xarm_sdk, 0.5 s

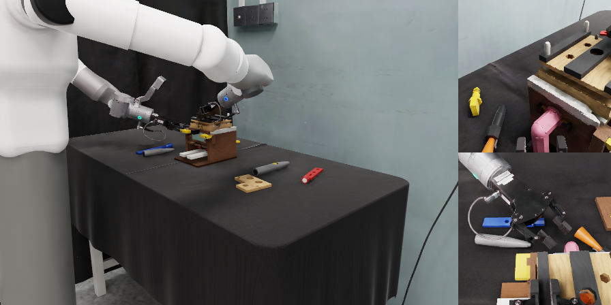R 509 49 148, -5 87 -49, 100 5 0, 11. L 527 168 86, 71 -62 -33, -66 -75 -1, 32. Camera -209 -975 360, 61 75 -26, 77 -63 -1
right.set_servo_cartesian([509.4, 48.6, 148.2, -179.6, -60.4, 92.7])
right.set_gripper_position(138)
left.set_servo_cartesian([527.4, 168.1, 85.9, -178.3, -70.8, -42.7])
left.set_gripper_position(389)

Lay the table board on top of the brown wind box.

right.set_servo_cartesian([508.6, 49.1, 145.7, -179.2, -60.3, 92.3])
right.set_gripper_position(0)
left.set_servo_cartesian([527.5, 168.1, 86.0, -178.6, -70.9, -42.4])
left.set_gripper_position(401)
